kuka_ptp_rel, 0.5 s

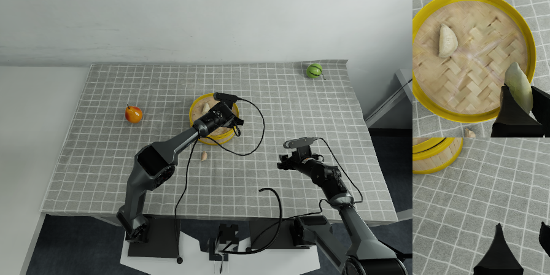R joints 3 55 -28 16 30 -23, 244 -254 131, 59 17 -79, 27 -96 -1, 45. L joints -45 116 -103 17 58 -39, 389 -20 143, 44 -10 -89, -22 -98 0, 24. Camera -114 32 942, 47 2 -88, 3 -100 -1

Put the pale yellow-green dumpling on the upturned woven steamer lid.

R: GRIP(44.8)
L: PTP_REL {A1 4.98, A2 11.34, A3 -15.89, A4 -3.63, A5 2.53, A6 8.31}
L: GRIP(0.0)
